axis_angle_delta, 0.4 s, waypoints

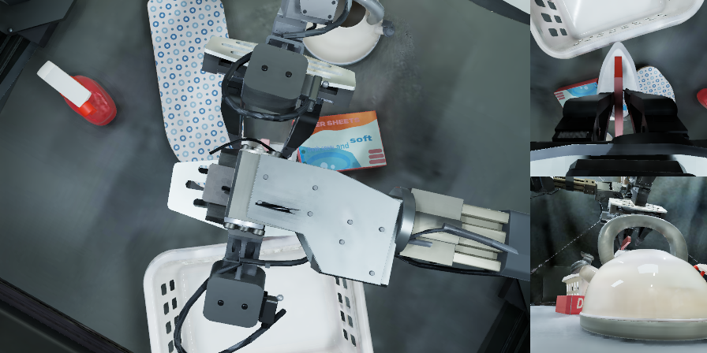R 88 -13 198, 79 19 -58, -25 97 -2, 43. L 134 8 202, 0 0 -100, 35 -94 0, 10. Camera 149 23 759, -6 -3 -100, -48 88 0

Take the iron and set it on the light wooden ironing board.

right position: 0.4 0.3 0.2; rotation: 0.63 -0.46 0.62 1.0; gripper: 4.1
left position: 0.0 0.0 0.0; rotation: 0.92 0.38 -0.10 0.1; gripper: 0.0
